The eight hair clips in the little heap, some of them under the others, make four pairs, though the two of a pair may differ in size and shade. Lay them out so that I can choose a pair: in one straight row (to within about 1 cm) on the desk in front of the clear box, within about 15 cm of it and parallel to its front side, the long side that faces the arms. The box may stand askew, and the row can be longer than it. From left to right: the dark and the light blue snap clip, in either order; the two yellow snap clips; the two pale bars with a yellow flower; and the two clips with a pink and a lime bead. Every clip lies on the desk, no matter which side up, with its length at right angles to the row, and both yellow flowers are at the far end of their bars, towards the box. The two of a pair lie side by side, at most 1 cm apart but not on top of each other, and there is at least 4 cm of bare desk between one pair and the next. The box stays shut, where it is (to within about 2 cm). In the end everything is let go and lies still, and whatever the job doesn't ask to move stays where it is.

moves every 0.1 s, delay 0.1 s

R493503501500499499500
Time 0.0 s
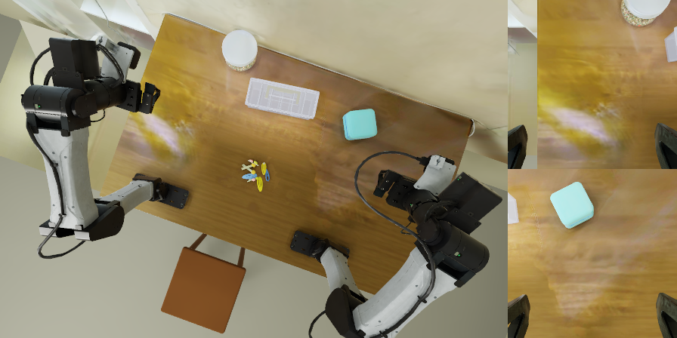C588 R587670253515592537593499464099 L429662311521587545594496466098

R486506502
R475509505500498498500
R468509506502500498500
R474507504502502499500
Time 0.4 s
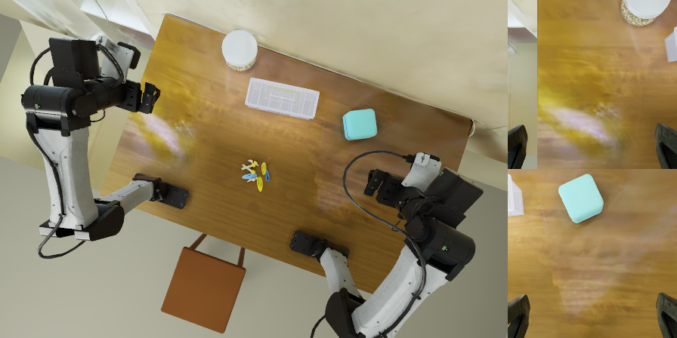C588 R581674254513592536595498469099 L429662311521587545594496466098

R474508504503504499500
R472509506503504499500
R467511506502503499500
R468511506502505499500
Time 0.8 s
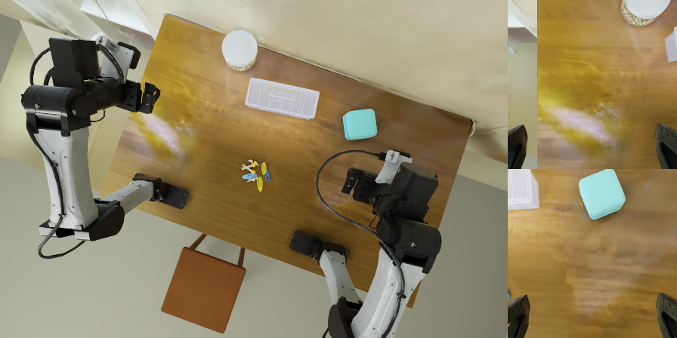C588 R569678255513592536596498473099 L429662311521587545594496466098

R468512507503505499500
R469512507503506499500
R469511507503506500500
R468511508504506500500
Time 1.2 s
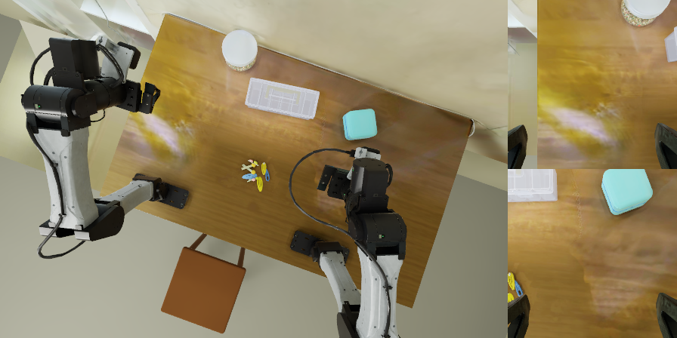C588 R556683257512592536597497476099 L429662311521587545594496466098

R468512509503506500500
R468515509502505499500
R467516510502505499500
R468515510502505499500
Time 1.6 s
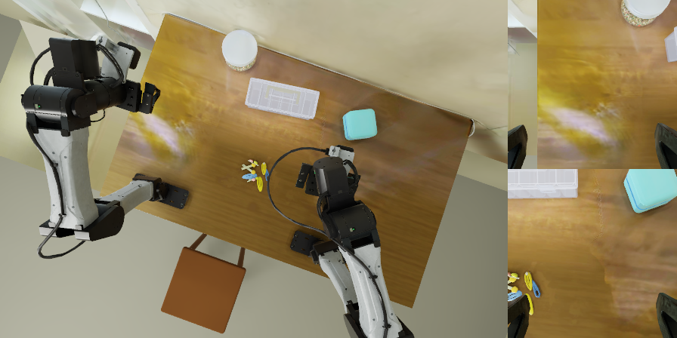C588 R543688259512592537597497477099 L429662311521587545594496466098

R468515510502505499500
R467515510503505500500
R467515510503504500500
R466515510503504500500
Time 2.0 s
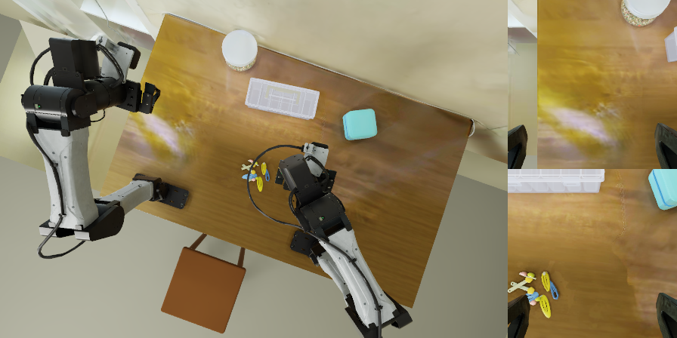C588 R530694262512592538597497478099 L429662311521587545594496466098

R465515510502504499500
R465514511503503499500
R467509512504503500500
R471503513505503502500
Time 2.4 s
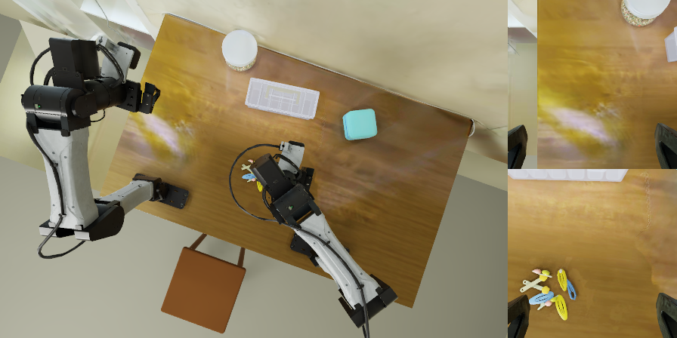C588 R519701263514592536598494479099 L429662311521587545594496466098

R475498513506503502500
R478495513506503502500
R480494512506502502500
R486493512506502502500
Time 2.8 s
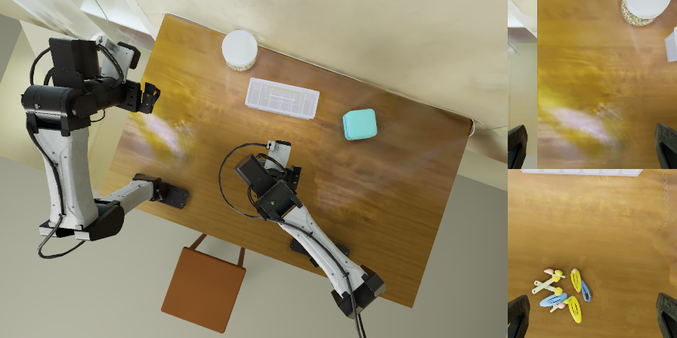C588 R512705264514592536597493479099 L429662311521587545594496466098

R487492511505502502500
R488492510505502502500
R486493510505501502500
R486494510505501502500
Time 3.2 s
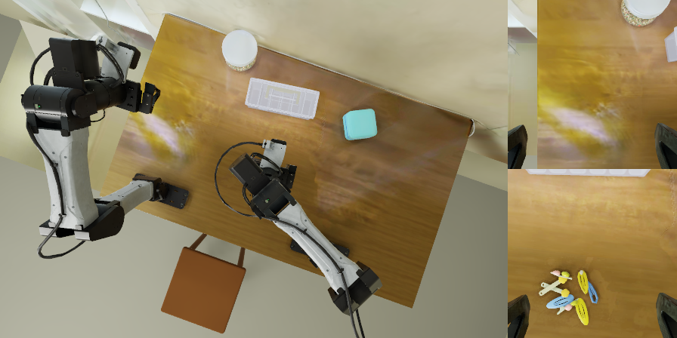C588 R509706265514592536597494478099 L429662311521587545594496466098

R486494511505501502500
R487493510505501502500
R489492509505501502500
R491491509505501502500
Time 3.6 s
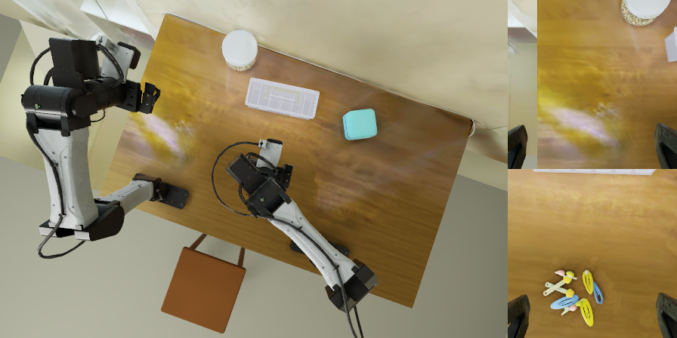C588 R507707265514592536598494479099 L429662311521587545594496466098

R493490509505501502500
R493490509505501501500
R493490509505501501500
R493490509505501502500
R496493507504501501500
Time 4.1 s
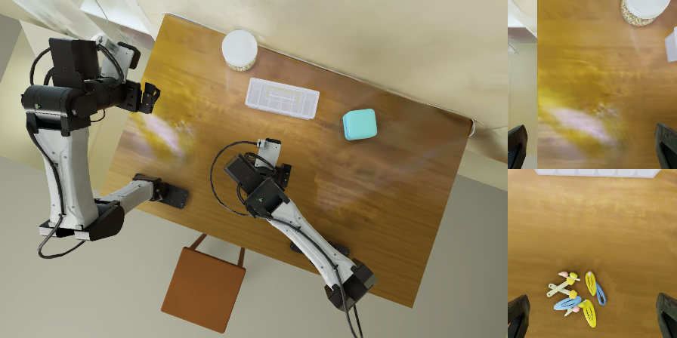C588 R506706266513592538598495479099 L429662311521587545594496466098

R498496504
R499498502
hold
hold
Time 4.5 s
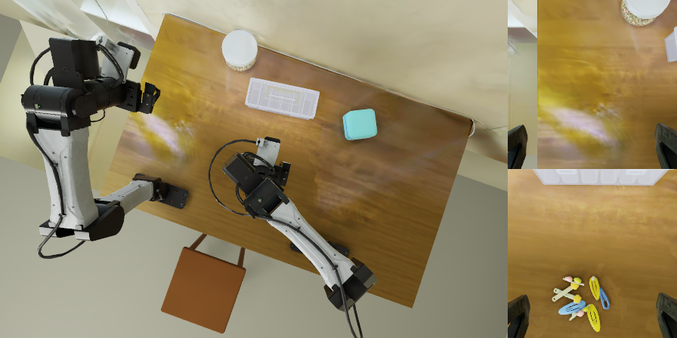C588 R505705268513591540597496478099 L429662311521587545594496466098

hold
R498502500497494501492
R497504501495487502492
R496509500492480501487
R496514498489476500491
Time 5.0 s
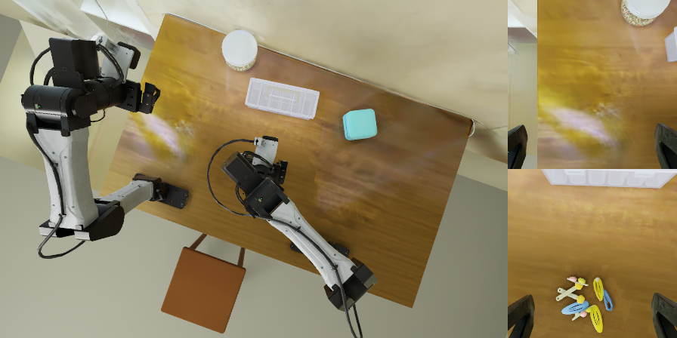C588 R503705269509591541599497483089 L429662311521587545594496466098

R496520495487473499488
R495524494486471499491
R495528494485470498487
R495530493485470497491
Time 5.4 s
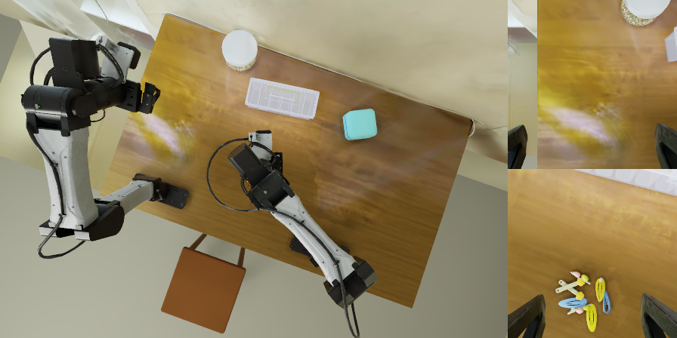C588 R502707269501594534600497506072 L429662311521587545594496466098

R494529493486469497487
R492525494487469498491
R492522496488470498488
R491519498489470498491
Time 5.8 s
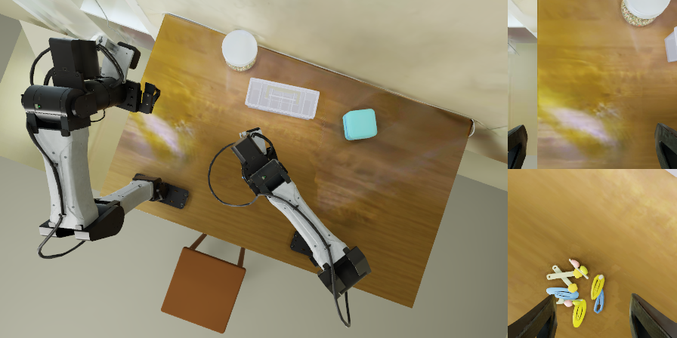C588 R501716267498598521594495533055 L429662311521587545594496466098

R492518497489470497487
R493518497489470497491
R494518497489471497488
R494517497490471497491
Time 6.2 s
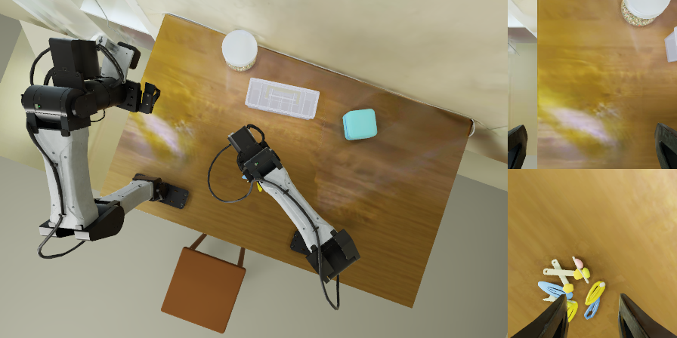C588 R499721267499599513583493555041 L429662311521587545594496466098

R495516497490471496487
R495516497490471496491
R496513497491473496500
R496510496492474496500
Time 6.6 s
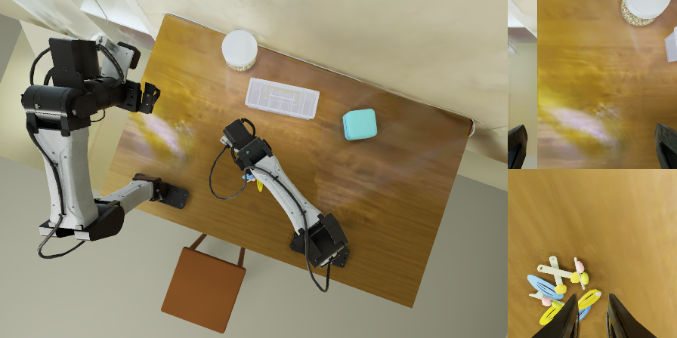C588 R499727268505600504563494578024 L429662311521587545594496466098

R496509494494481498500
R496508494496488500500
R496509491496493500500
R496509489496495500500
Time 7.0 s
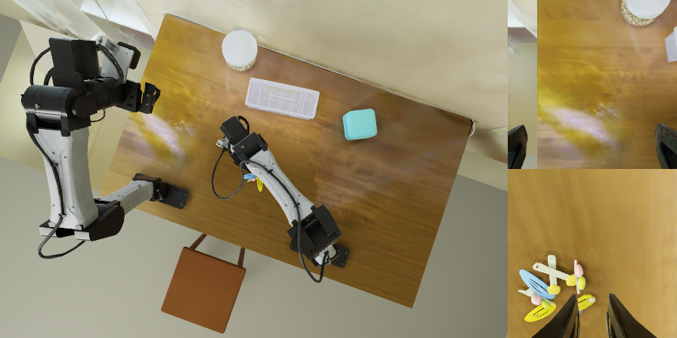C588 R499729268508600502549495587024 L429662311521587545594496466098

R497511490496497500500
R498513491496497501500
R500514490495498500500
R502513488495498500500
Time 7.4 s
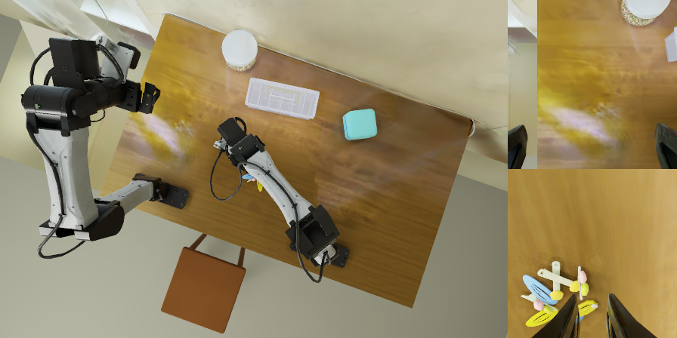C588 R497729268507600503548494588024 L429662311521587545594496466098

R504513487494498499500
R504511488494498499500
R504510488494498499500
R504510488494498499500
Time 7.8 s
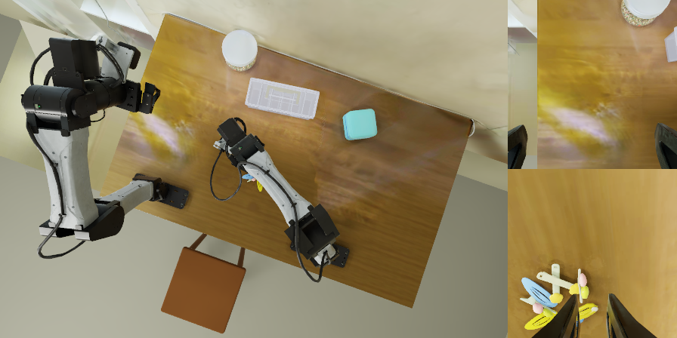C588 R497730268507600503548494588024 L429662311521587545594496466098

R503509488495498499500
R503508490495499499500
R502505492496499500500
R500503495
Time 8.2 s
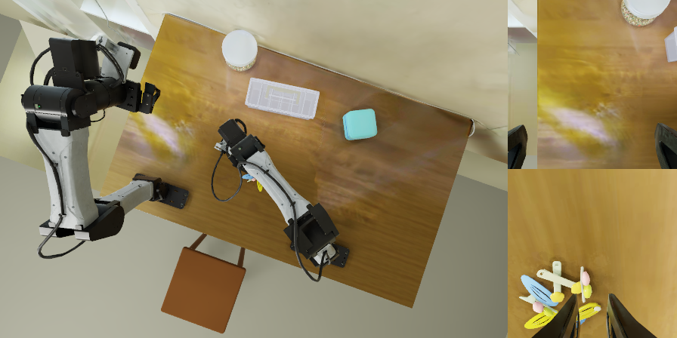C588 R498732267508600501547495588024 L429662311521587545594496466098

R500501497
hold
hold
hold
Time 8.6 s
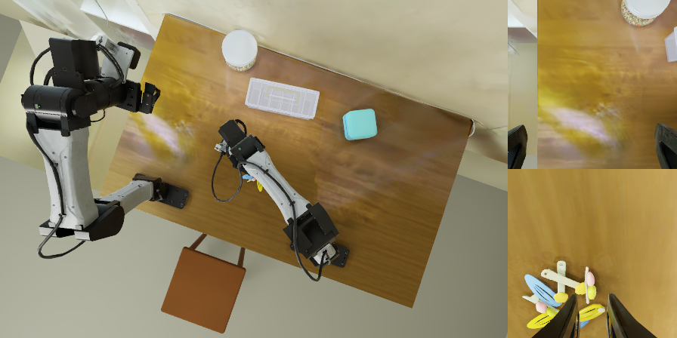C588 R498733266507600499546498589024 L429662311521587545594496466098

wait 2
R503511497
R506522494
R504524496
R501517500502500500500
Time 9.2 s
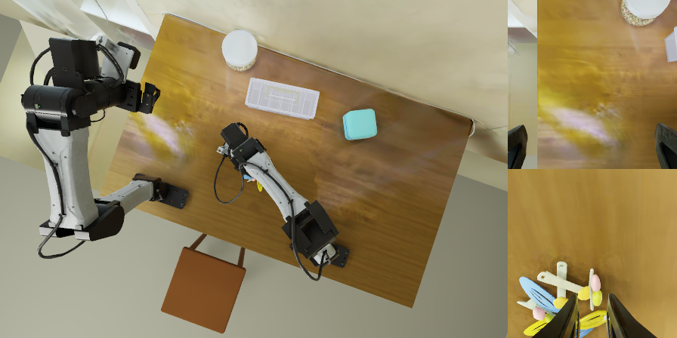C588 R499738263508600497546499589024 L429662311521587545594496466098

R497511504
R498511504
R498509504
R499510503
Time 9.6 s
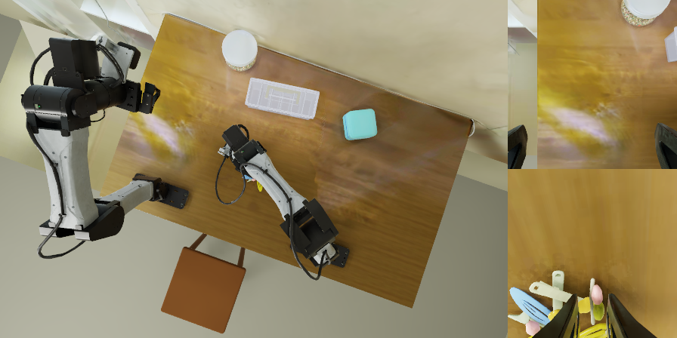C588 R499741264507600498546498589024 L429662311521587545594496466098

R499509503
R499509502
R499509502
R499509502
R500509502
R500509501
R500509501500500499495
R500509501500500499495
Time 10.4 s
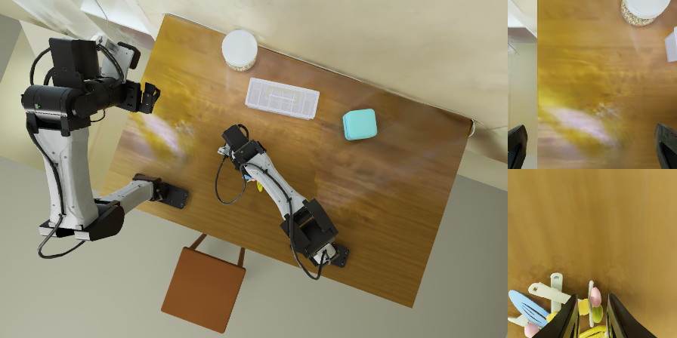C588 R499741264507600499546498589023 L429662311520587545594496466098

R500509500500500499495
R503506497498500498495
R502501499499500499495
R502501499500500499495
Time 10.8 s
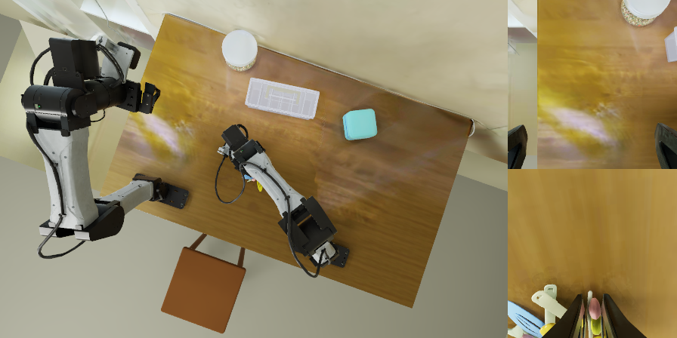C588 R498743265507600499546498589015 L429662311520587545594496466098

R502501499500500499495
R502501499500500499495
R502501499500500499495
R502501499500500499495
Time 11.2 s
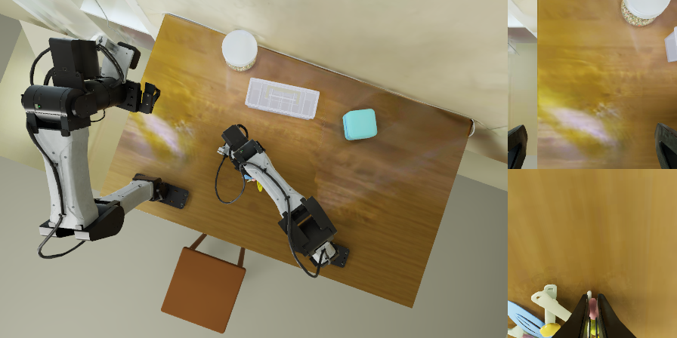C588 R498743265507600499546498589008 L429662311520587545594496466098

R502501499499500499495
R502501499499500499495
R500494501501500501508
R499486503503500502500
R499478503501500500500
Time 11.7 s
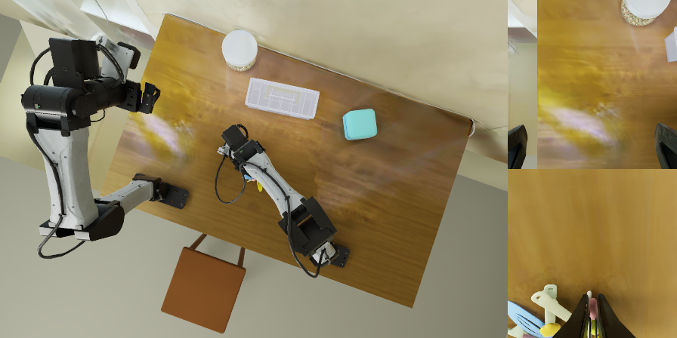C588 R498743265507600499546498589008 L429662311520587545594496466098

R498470504500500499500
R499467509502506501500
R498467516506513504500
R510470514506520504500
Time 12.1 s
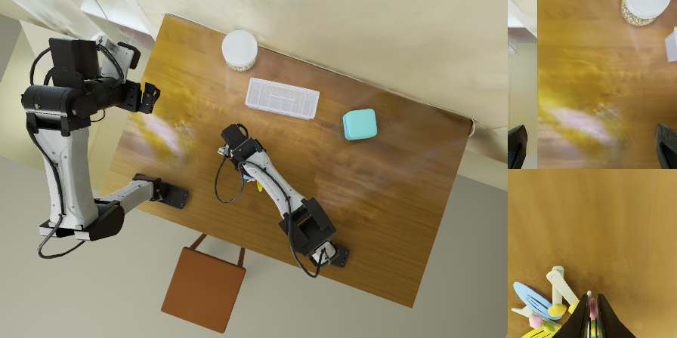C588 R500740263510599495547500588008 L429662311520587545594496466098

R518467514507525505500
R529467515508528505500
R534469513508529505500
R534473513508528505500
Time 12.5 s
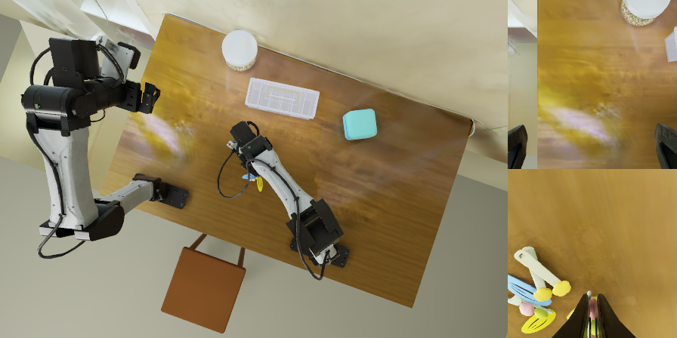C588 R506738263510599493565499576008 L429662311520587545594496466098

R534476513508528504500
R534477513508528504500
R535477513509528504500
R535476514509528504500
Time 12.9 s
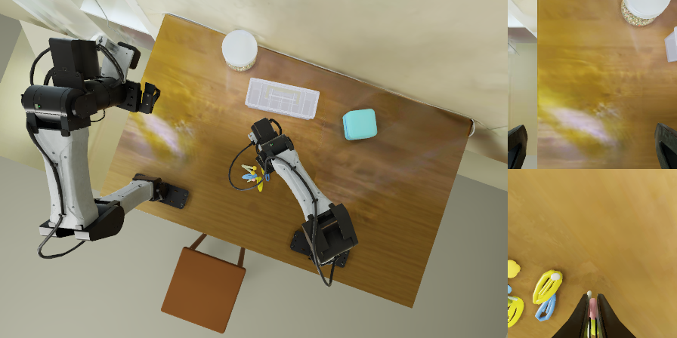C588 R517737265508599492583498555008 L429662311520587545594496466098

R536476513509528503500
R535477514509528503500
R536478513509527503500
R536478513509527502500
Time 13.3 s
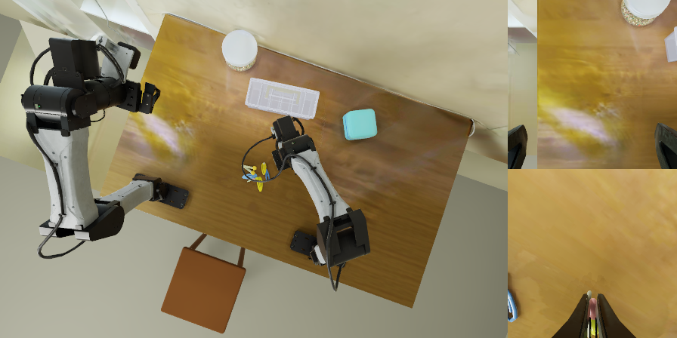C588 R528737267505600493595497531008 L429662311520587545594496466098

R537478513509527502500
R524479512509520501500
R523479512509519501500
R522479512509519500500
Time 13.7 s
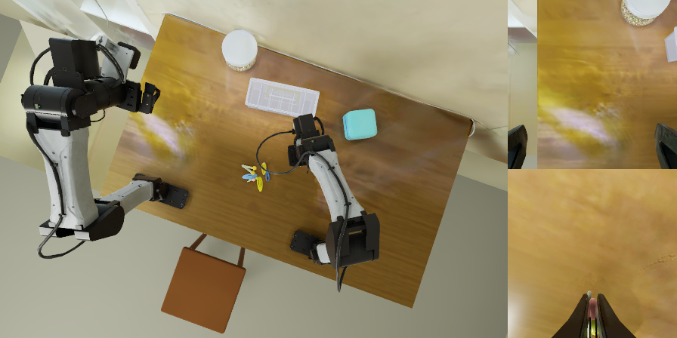C588 R538737268504600493600497507008 L429662311520587545594496466098

R522479512509518500500
R520478512510519500500
R518479511510520500500
R514479510509517499500
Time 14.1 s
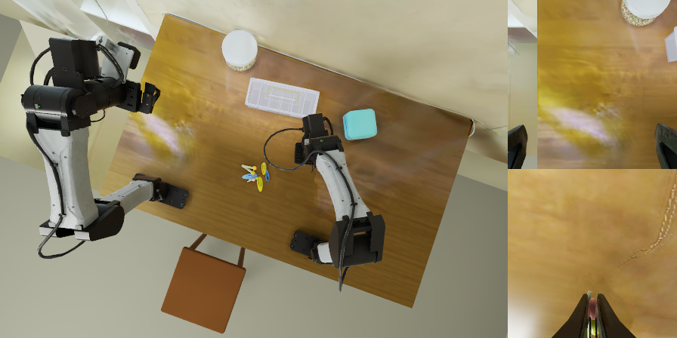C588 R542737269503600493600497493008 L429662311520587545594496466098

R512482510508512499500
R510484510508507499500
R511486509508505499500
R511487509507504499500
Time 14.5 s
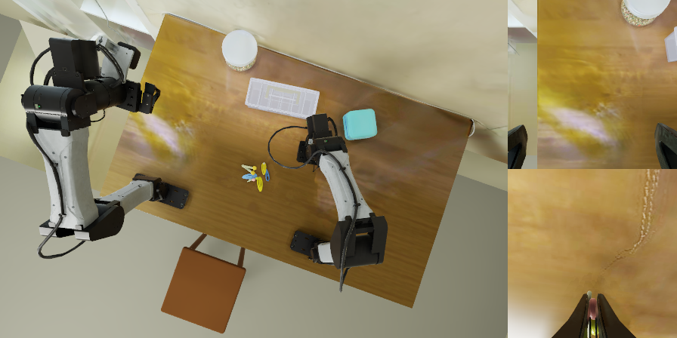C588 R545737270503600495598496482008 L429662311520587545594496466098

R510488508507503499500
R509489509507502499500
R508489508507502499500
R507487509506502499500
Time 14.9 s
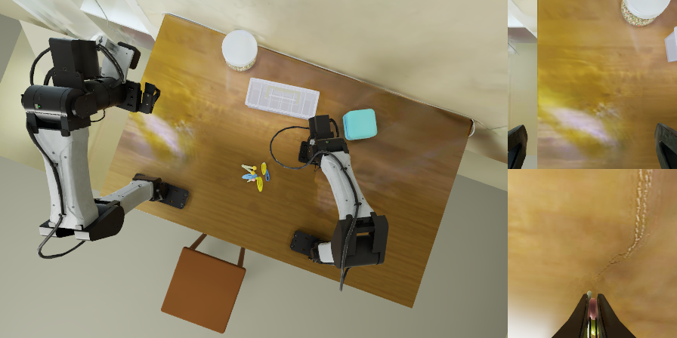C588 R546739271503600496598497480008 L429662311520587545594496466098

R506485508506502499500
R506485509506502499500
R506485509506502499500
R506485509506502499500
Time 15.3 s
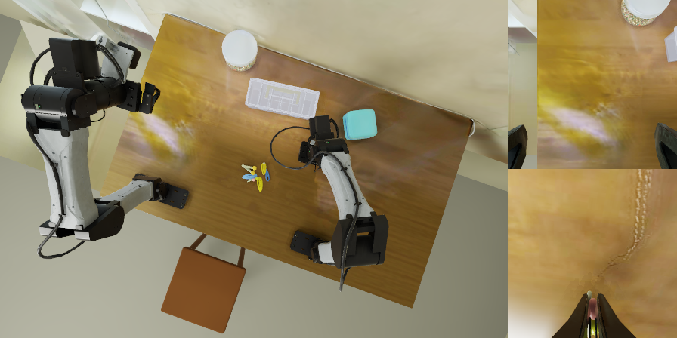C588 R546739271502600496598497480008 L429662311520587545594496466098

R505485508506501499500
R503486508505500500500
R501490506504500500500
R500494505
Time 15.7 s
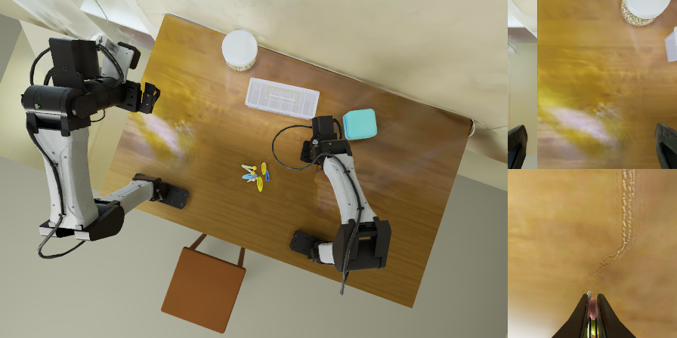C588 R548737272503600499598497478008 L429662311520587545594496466098

R499496504
R499497504
R499497504
R499497503
R499498502
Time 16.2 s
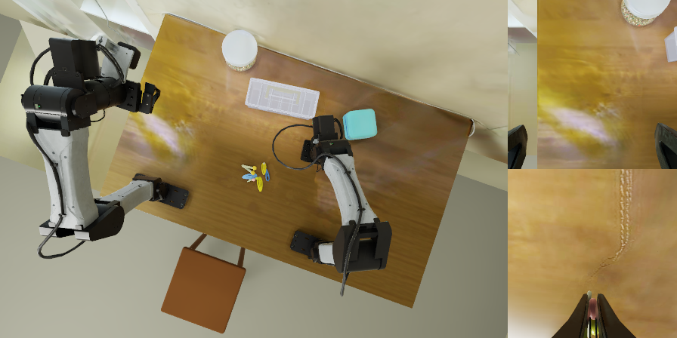C588 R548736272503600500598497478008 L429662311520587545594496466098

hold
hold
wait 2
R501509499
R503517499
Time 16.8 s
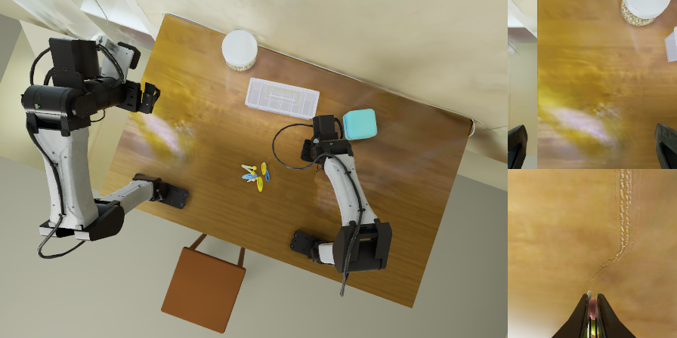C588 R548736273503600502598497478008 L429662311520587545594496466098

R503521496
R504526489494500500500
R504526487493500500500
R503526486492500500500
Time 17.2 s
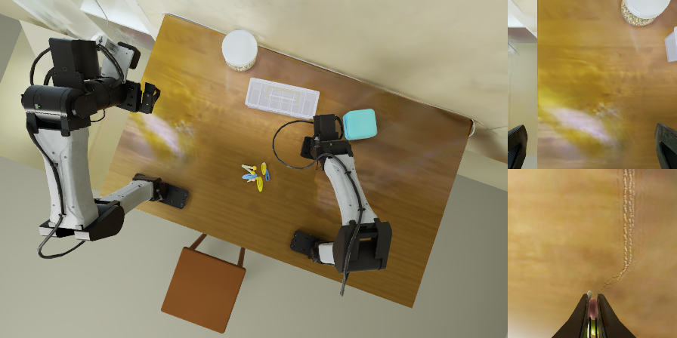C588 R548736277503600508598499478008 L429662311520587545594496466098

R503524484492500500500
R502522484492500500500
R502521484492500500500
R502520484492500500500
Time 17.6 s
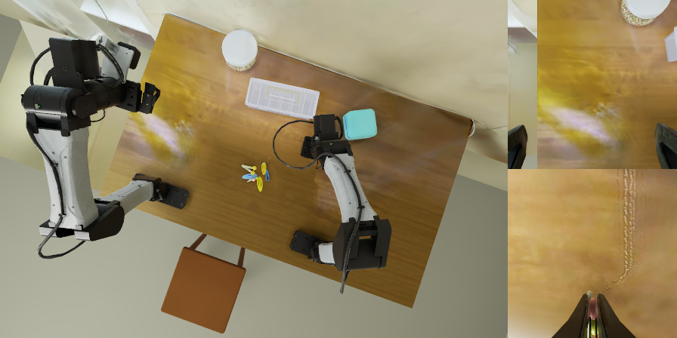C588 R548737278503600508598499478008 L429662311520587545594496466098

R502520485492500500500
R502516487494500500500
R501509493496500500500
R500503497
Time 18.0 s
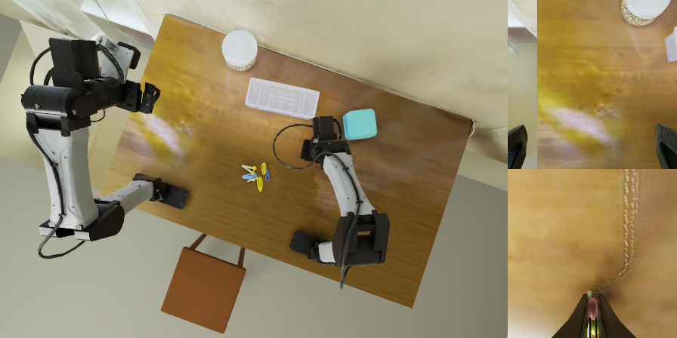C588 R549742274503600502598497478008 L429662311520587545594496466098

R499501500500500500514
R499500500500500500514
R499500500500500500508
hold
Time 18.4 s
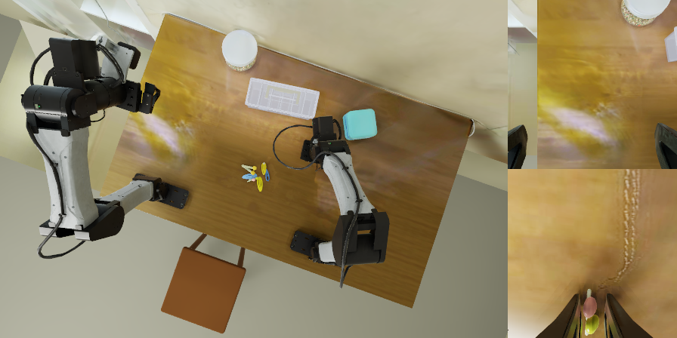C588 R549742273503600501598497478021 L429662311520587545594496466098

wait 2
R499492503503500501500
R499484505505500501500
R499476505503500501500
R500468506500500500500
R493466508501498500500
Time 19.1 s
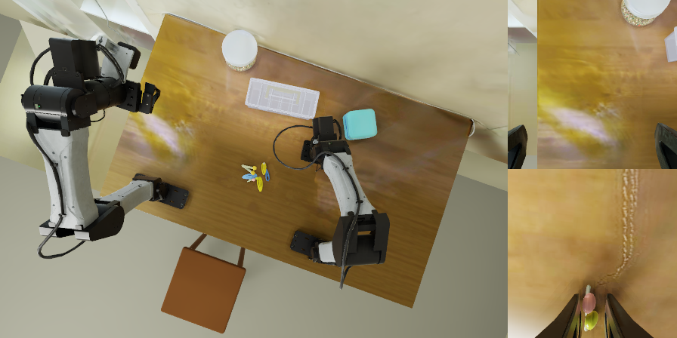C588 R549742273503600500598497478021 L429662311520587545594496466098

R486468512504497501500
R474473506504496501500
R462474500503495501500
R468476503505496501500
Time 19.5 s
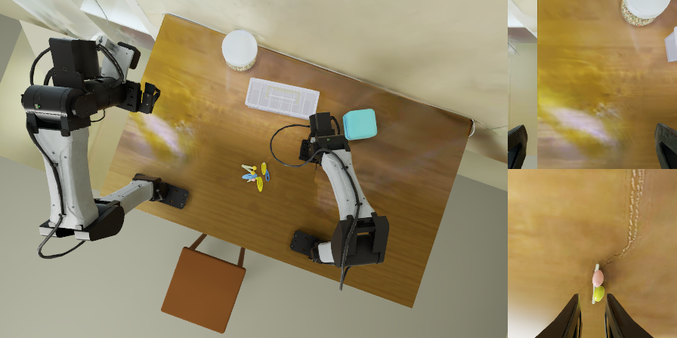C588 R545736271504600494598495483021 L429662311520587545594496466098

R468478503505498502500
R465481500504499502500
R463482499504499502500
R459483498504499502506
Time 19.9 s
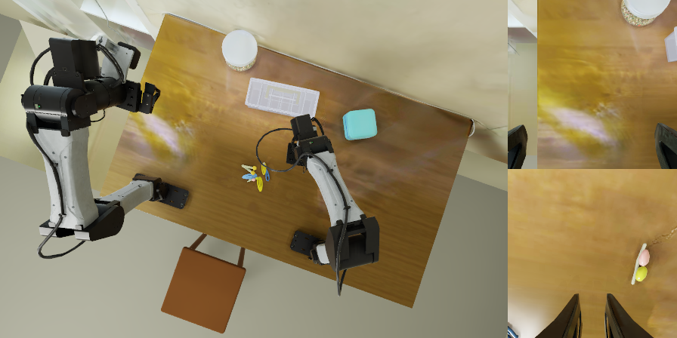C588 R534734268504600493599495488021 L429662311520587545594496466098

R458484498503499502506
R461485498503500502500
R462488498502500502500
R465491496501500502500
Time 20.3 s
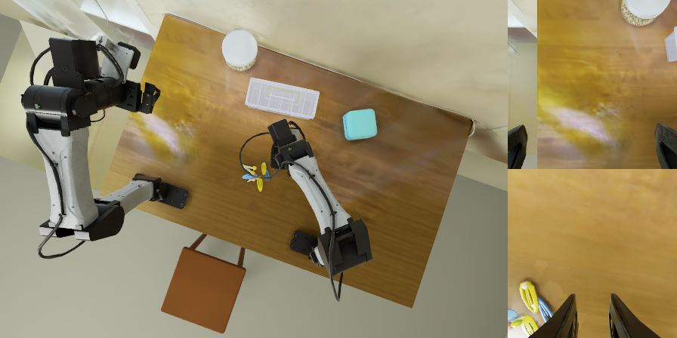C588 R522732266504600495600495493027 L429662311520587545594496466098

R466493497500500502500
R477494499
R480494500500500501500
R482494500500499501500
